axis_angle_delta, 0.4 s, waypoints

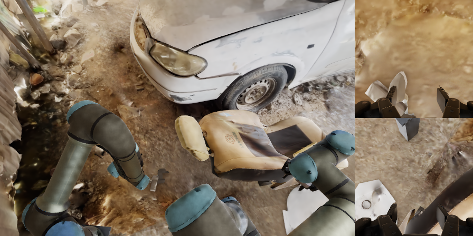R 272 -516 397, 0 -1 -100, 65 76 -1, 64. L 436 215 -33, -3 -4 -100, 84 53 -5, 64. Camera -51 -57 1171, 63 4 -78, 7 -100 0

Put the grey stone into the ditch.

right position: 0.0 0.0 0.0; rotation: 0.22 0.24 0.95 0.3; gripper: 6.4
left position: -2.6 -4.2 -2.2; rotation: 0.19 -0.20 -0.96 11.5; gripper: 6.4
